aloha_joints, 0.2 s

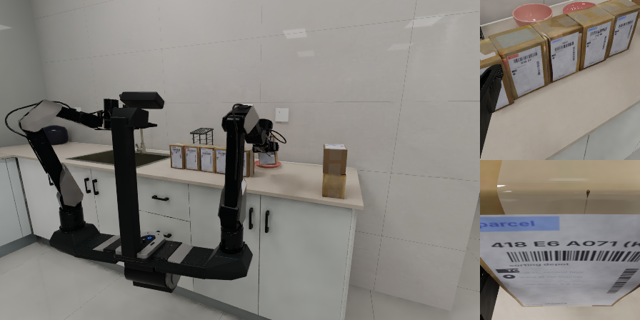R joints -12 94 -53 -20 6 -10, 431 -415 153, 93 -7 -36, -3 -99 12, 83. L joints -30 73 -53 -17 -12 3, 292 130 284, 73 -68 -8, -69 -73 -1, 105. Camera -737 -523 371, 95 20 -22, 21 -98 0
[-0.525, 1.273, -0.925, -0.293, -0.208, 0.060, 0.99, -0.211, 1.637, -0.923, -0.348, 0.111, -0.180, 0.78]

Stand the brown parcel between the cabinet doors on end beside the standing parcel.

[-0.522, 1.272, -0.920, -0.304, -0.213, 0.062, 1.00, -0.145, 1.717, -0.856, -0.489, 0.005, -0.081, 0.58]
